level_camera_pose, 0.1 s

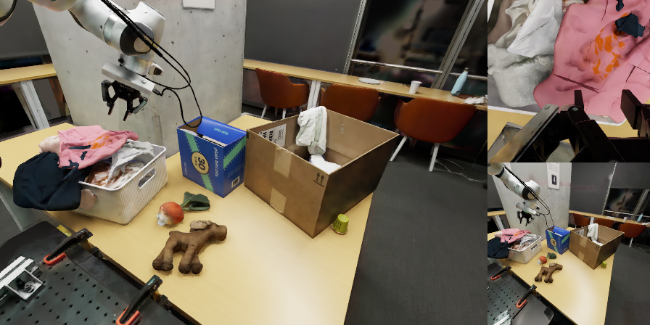R -405 316 782, -46 89 -4, -88 -46 -14, 44. Camera 635, 3 53 85, 100 -5 0
R399579445454589496412454486044

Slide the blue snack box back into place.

R422576450461592505416467457044
